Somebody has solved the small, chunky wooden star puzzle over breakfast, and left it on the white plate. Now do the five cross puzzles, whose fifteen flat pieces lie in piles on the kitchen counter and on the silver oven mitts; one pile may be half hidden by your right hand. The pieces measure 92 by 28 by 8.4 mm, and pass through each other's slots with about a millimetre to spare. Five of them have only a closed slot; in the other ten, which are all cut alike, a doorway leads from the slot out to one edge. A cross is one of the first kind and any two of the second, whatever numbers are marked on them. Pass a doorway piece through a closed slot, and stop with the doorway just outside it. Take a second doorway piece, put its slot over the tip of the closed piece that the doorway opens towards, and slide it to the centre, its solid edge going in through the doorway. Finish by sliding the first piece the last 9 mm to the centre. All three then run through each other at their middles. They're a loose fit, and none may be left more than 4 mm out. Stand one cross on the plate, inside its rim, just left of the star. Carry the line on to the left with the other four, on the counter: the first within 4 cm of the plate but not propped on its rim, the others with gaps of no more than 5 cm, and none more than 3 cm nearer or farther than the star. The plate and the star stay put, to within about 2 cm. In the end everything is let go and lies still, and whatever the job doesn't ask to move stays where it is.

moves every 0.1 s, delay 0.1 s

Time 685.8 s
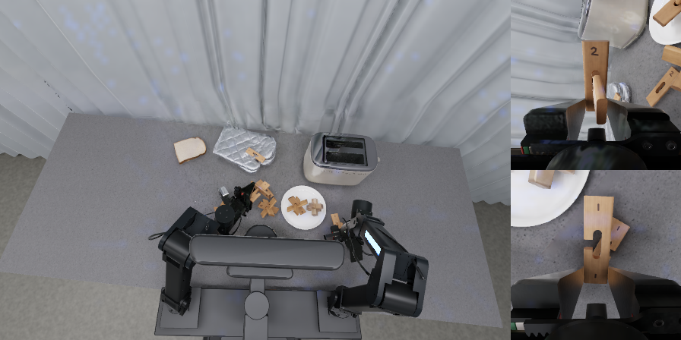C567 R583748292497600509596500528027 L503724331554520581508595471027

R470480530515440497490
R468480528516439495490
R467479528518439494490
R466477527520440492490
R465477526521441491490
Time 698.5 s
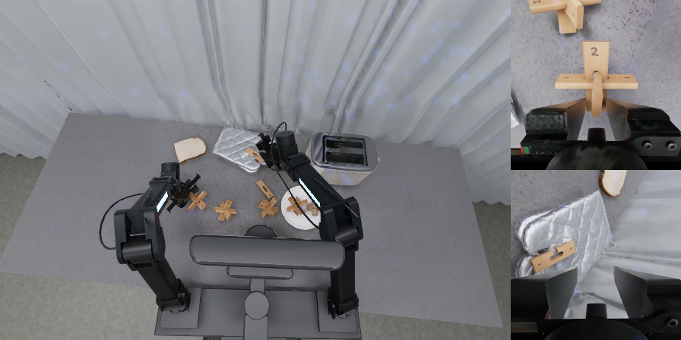C567 R505721368446566552454425548041 L441747328517597518434525430027

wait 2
R500502503496504502500 L501502499501500497490
R499505506491508504500 L501503500502500494490
R499511510482516507500 L501506501504500489490
R500515512475521509500 L502507502506501485490
R502521510469529511500 L503506502509501481490
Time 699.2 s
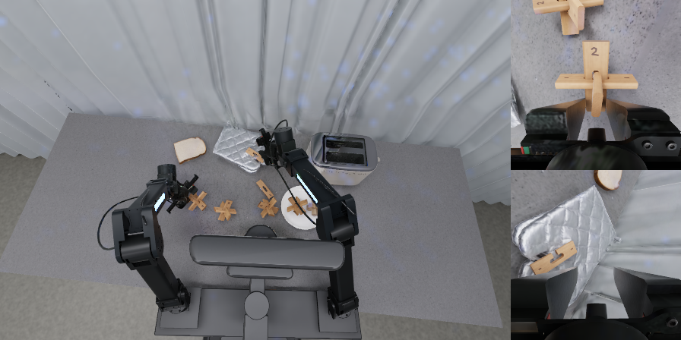C567 R505722372448570550466430562041 L441749328526594521437533429027

R505525508464535512500 L503504503511502480490
R508528503462540511500 L502503504512502482490
R510529497462542509500 L502503503512502484490
R512531491465541507500 L502507503509501489490
R513532487468539506500 L502510502506501493490
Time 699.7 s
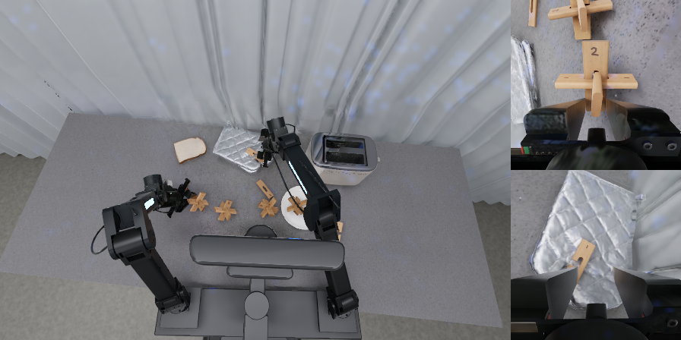C567 R507732376460584537521470593041 L442752328551580532450558435027

R511533487475531504500 L502510502504501497490
R509534488482523502500 L501508502
R507527492489514501500 L500505501
R504520495494507500500 L500504501
R503512498497504500500 L501502500
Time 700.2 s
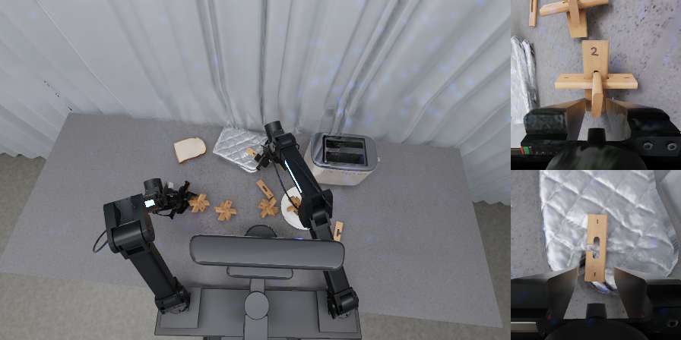C567 R510745372468591525555496583041 L442757328554577535452562437027

R502507498 L501501500
R502505497 L500500500501501500514
R502504497 L500500500501501500512
R501503497 L500500499500501500508
R501500498 L500499499
